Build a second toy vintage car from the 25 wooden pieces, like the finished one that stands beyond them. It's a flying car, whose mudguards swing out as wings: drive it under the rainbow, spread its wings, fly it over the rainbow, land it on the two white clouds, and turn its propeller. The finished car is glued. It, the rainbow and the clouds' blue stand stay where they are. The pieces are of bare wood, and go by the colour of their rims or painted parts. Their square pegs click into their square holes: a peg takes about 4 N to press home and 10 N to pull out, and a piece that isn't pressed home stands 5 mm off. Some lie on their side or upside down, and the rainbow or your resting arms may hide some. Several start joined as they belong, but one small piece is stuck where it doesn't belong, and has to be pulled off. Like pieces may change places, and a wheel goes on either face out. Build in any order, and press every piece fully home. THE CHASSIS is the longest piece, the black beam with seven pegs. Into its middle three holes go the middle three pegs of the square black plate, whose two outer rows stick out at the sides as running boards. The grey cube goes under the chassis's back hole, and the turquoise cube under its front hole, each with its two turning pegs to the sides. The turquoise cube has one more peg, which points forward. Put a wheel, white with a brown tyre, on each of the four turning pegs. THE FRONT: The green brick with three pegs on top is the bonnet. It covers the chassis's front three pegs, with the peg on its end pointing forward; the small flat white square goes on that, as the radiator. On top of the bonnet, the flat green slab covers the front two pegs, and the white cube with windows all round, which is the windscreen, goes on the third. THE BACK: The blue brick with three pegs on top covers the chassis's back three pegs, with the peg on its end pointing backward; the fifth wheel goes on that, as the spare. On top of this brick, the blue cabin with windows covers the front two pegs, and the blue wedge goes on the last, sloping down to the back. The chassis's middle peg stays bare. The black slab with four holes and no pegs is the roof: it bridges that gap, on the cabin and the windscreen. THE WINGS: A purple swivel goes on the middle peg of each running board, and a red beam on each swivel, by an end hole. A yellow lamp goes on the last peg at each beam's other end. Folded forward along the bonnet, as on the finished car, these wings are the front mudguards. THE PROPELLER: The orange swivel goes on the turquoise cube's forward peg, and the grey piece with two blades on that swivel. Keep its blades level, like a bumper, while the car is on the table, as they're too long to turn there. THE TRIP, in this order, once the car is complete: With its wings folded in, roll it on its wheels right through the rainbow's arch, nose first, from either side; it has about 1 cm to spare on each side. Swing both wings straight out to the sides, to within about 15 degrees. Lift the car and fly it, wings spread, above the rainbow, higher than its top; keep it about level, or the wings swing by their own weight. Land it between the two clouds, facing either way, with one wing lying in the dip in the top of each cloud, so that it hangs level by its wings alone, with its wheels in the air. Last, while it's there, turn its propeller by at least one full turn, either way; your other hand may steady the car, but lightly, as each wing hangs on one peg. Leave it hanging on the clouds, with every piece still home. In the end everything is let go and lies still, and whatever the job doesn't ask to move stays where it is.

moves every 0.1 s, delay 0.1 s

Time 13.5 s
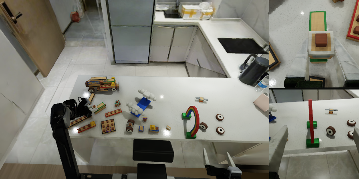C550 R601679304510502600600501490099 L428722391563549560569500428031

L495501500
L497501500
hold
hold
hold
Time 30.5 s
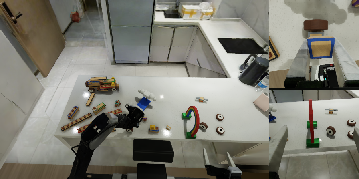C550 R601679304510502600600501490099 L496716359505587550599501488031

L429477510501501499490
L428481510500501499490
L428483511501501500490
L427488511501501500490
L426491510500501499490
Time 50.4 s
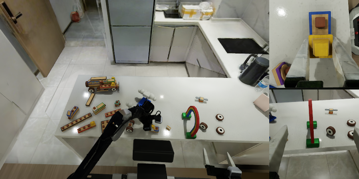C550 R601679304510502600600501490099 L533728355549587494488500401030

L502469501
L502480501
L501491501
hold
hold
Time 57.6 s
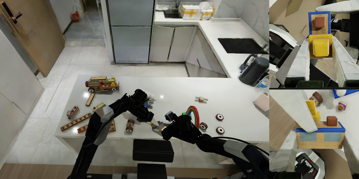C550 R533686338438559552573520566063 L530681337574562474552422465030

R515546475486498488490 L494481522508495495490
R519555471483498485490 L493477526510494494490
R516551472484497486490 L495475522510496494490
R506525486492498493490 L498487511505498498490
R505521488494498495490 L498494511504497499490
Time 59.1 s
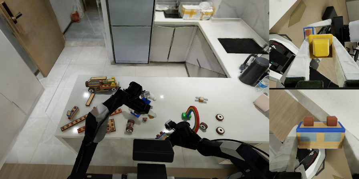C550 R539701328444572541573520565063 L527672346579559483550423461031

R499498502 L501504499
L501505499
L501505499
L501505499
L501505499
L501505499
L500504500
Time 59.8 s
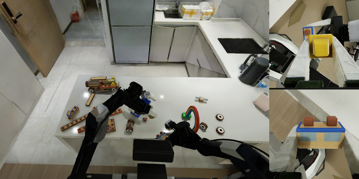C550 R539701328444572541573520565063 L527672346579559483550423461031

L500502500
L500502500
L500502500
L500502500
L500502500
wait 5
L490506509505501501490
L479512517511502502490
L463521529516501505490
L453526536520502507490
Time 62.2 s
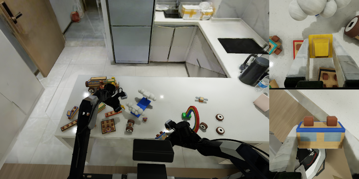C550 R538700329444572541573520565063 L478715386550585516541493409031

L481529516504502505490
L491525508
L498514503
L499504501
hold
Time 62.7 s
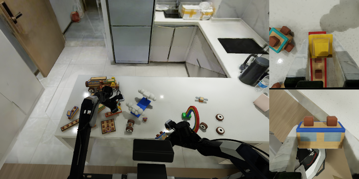C550 R539700329444572541573520565063 L472727391546587518538499408031

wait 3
L500504502
L501508503
L500508501
L500507500
L500503500
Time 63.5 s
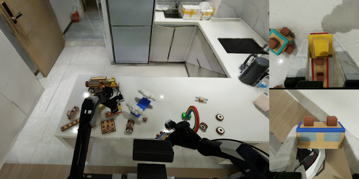C550 R539700329444572541573520565063 L472728392546587519538500408030

hold
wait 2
L500503500
L500504501
L500504500
L500504500
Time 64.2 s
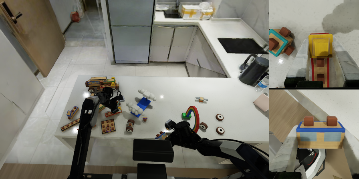C550 R539700329444572541573520565063 L472729393546587519538500408030

L500502501
L500502501
L500502501
L501502501
hold
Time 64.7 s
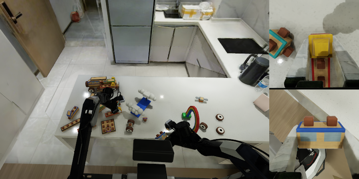C550 R539700329444572541573520565063 L472731393546587519538500408030

hold
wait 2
L499506498499500500490
L498513496498500501490
L497521491495500502490
L495529486492500502490
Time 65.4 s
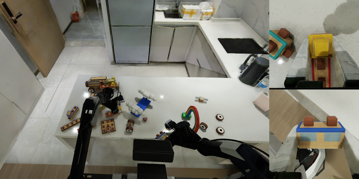C550 R539700329444572541573520565063 L472732393546587519538500408031

L494531485491499503490
L494534482490499504490
L494533483490499503490
L494533483490499503490
L496522489494500502490
L498511495497500501490
L499504499499500500490
L500497502501500499490
L500498502
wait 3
L499505498499500501490
L498510495497500501490
L497519490494500502490
L496527486492500503490
L495532484490499504490
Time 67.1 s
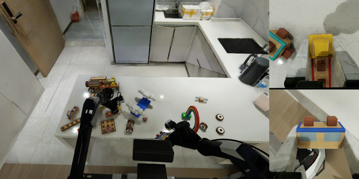C550 R539700329444572541573520565063 L472733393546587519538500407031

L494538481488499504490
L494537481490500504490
L494537482492500504490
L494537481490499506490
L493536481488499507490
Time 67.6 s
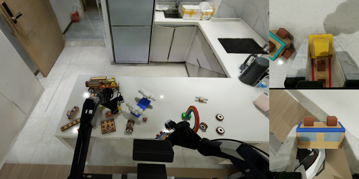C550 R539700329444572541573520565063 L472733393547586519538500407031

L493536481487499505490
L494536480486499502490
L495537481489500502490
L495537481492500502490
L494537481491499505490
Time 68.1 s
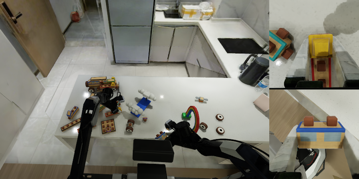C550 R539700329444572541573520565063 L472733393548586517538498407031

L494537481489499506490
L496524488493500505490
L497512495497500503490
L499504499500500502490
L500497503502500501490
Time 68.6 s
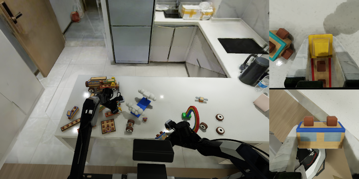C550 R539700329444572541573520565063 L472733393547586518538499407031

L500498502
hold
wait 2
R493499503505494497490 L500499500500500501520
R486498506511488495490 L500499500500500501520
R475496509517481493490 L495488497500500500517
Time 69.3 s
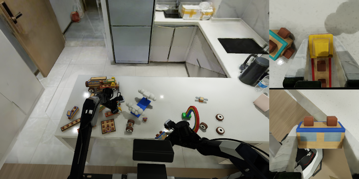C550 R537700329444571542570515569063 L472733394546587519538500407040

R468494512521476491490 L489477494
R464492514523473490490 L494460487497499496500
R463492514523473490490 L500450481494497493500
R467493513520477492490 L518447472490496491500
R471494511518480494490 L532447466487496489500
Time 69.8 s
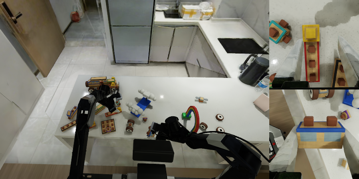C550 R525698335439567542536477590063 L469721389549586515539494408050

R478495508513485495490 L542451460484497488500
R482496505509489497490 L542454458482497488500
R490497502505494498490 L542460455480497490500
R496499500 L543464454478497491500
R498499499 L546471452476497492500
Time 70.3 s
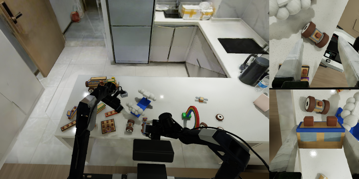C550 R515696340435564541512455589063 L488697367565576492544455423050

R498500499 L545477453476497493500
R498500498 L540485457479499495500
R499500498 L533491462481499496500
L525498471484499498500
L518501478489500499500
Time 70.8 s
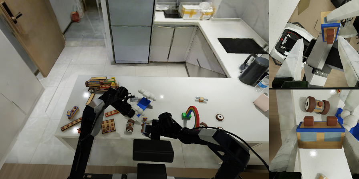C550 R515696340436564541512455589063 L507688346572563470544426449050

L510501488494501499500
L504499494
L501498498
hold
hold
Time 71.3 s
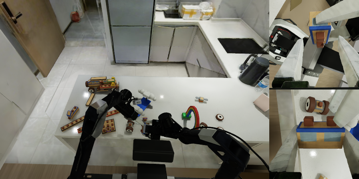C550 R515696340435564541511455589063 L511688342572560465543422454050

hold
hold
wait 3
L509508496
L518516491
L521519488
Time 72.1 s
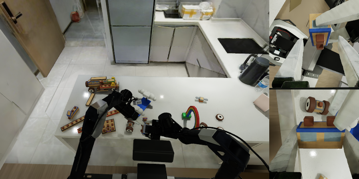C550 R515696339435564541511455589063 L512690342572560465543422455050

L518517488
L509508494
L502503498
hold
hold
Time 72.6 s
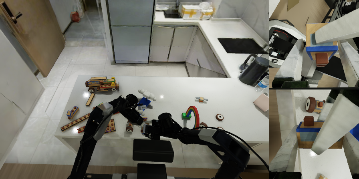C550 R515696339435564541511455589063 L518695338572559464542421455050

L500500500501500500460
L500500500501500500460
L500499501501500500464
L500499501501499500470
L500500500500499500470
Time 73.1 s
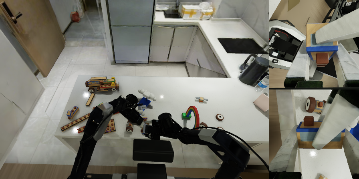C550 R515696339435564541511455589063 L518695338572559464542421455031

L500499501501500500470
L500499501
hold
hold
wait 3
R500500500500500500516
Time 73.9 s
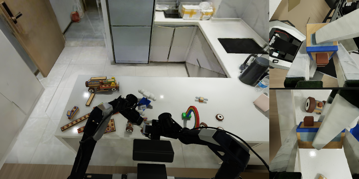C550 R515696340435564541511455588063 L518695338572559464542422454031

R500500500500500500516
R500500500500500500513
hold
hold
hold
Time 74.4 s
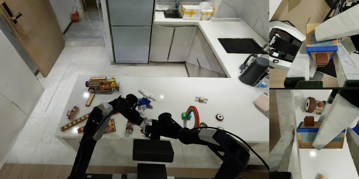C550 R515696340435564541511455588077 L518695338572559465542422454031

hold
R509491495
R519482489
R521476488
R520478490
R513488494
R506496498
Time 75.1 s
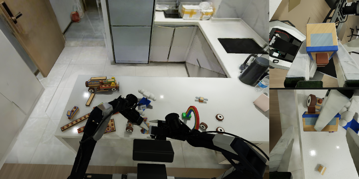C550 R522688334435564541511455588077 L518695338572559465542422454031

R502501501
R501502501
R501501501
hold
hold
R501501501
R501501501
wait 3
L487503504494495500490
L475505508488490500490
L457507516481482500490
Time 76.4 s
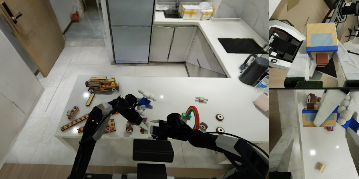C550 R523687334435564541511455588077 L516696339573558464544420459031

L448506519477477499490
L441504520475474498490
L440502520474473497490
L439500519475471496490
L439499517475471496490
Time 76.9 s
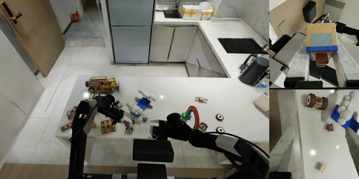C550 R523687334435564541511455588077 L493698348586545474548413509031

L438497517477471496490
L438496517477470495490
L436496516478470495490
L435496516478470496490
L434497517478470498490
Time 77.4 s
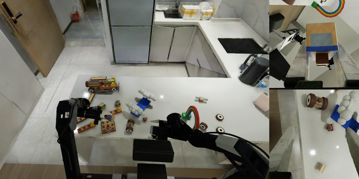C550 R523687334435564541511455588077 L460697359594534508519431569031

L433498516479470499490
L433502517479471501490
L433504518479471502490
L436507519479472504490
L438510520479472506490
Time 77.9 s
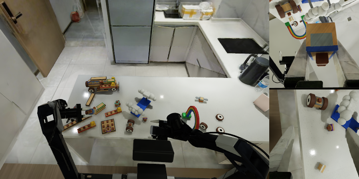C550 R523687334435564541511455588077 L428698368581545538475467591031

L442512522480472506490
L445514523481472507490
L450517525482471507490
L454518527483470507490
L460520528485470506490
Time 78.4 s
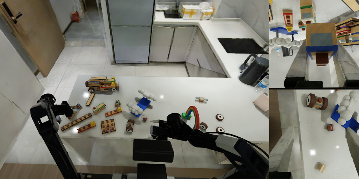C550 R523687334435564541511455588077 L401706379549571550431496572031

L465521529488471506490
L476522527491475506490
L483521524493478505490
L492521515496488502490
L497522507499497501490
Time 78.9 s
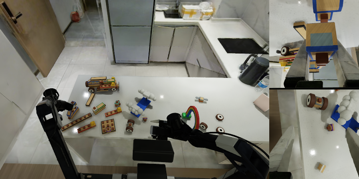C550 R523687334435564541511455588077 L387716391517585550406500533031

L498515502
L499506500
hold
hold
hold
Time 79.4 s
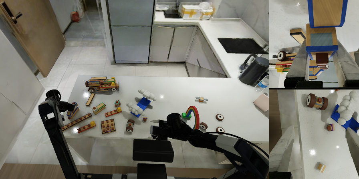C550 R523687334435564541511455588077 L387721392517585550405500532031

L497503498
L494506496499500501490
L495506497
L497504498
L499504499
L499502499
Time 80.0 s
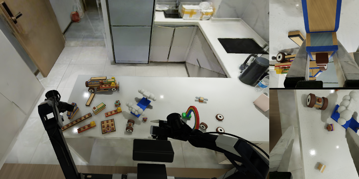C550 R523687334435564541511455588077 L385722392515586549405499532031

L499502499
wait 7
L503499502
L505498503
L505500503
L504501502
L503501502
